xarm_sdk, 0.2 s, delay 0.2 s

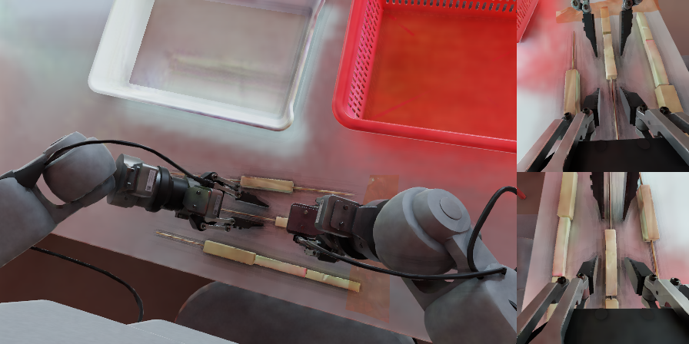R 224 -22 15, -1 53 -85, 100 2 0, 40. L 226 53 10, 3 -72 -70, -100 -3 -1, 27. Camera 184 -164 845, 13 27 -95, 24 -94 -24
right.set_servo_cartesian([223.9, -22.3, 15.3, 179.9, -32.3, 91.3])
right.set_gripper_position(336)
left.set_servo_cartesian([225.8, 52.5, 9.9, -179.0, -45.8, -89.0])
left.set_gripper_position(226)

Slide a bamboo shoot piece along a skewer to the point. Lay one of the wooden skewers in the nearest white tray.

right.set_servo_cartesian([225.1, -23.5, 13.7, 180.0, -31.7, 91.7])
right.set_gripper_position(35)
left.set_servo_cartesian([223.3, 56.7, 10.9, -180.2, -44.9, -88.5])
left.set_gripper_position(0)
